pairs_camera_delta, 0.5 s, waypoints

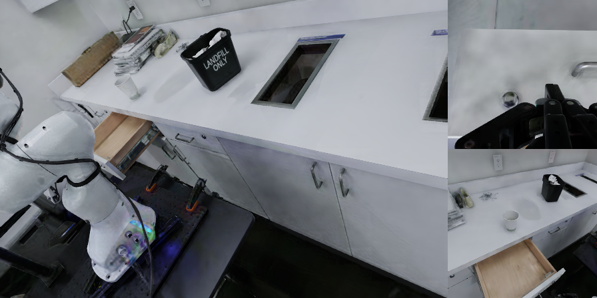R -613 97 1220, 67 -7 74, -74 -20 64, 0. Camera 533, -41 -63 -66

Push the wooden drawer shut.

position x=+6 y=+13 z=+13 rotation rx=+0.6 ry=+0.8 rz=-0.5 grip=+1
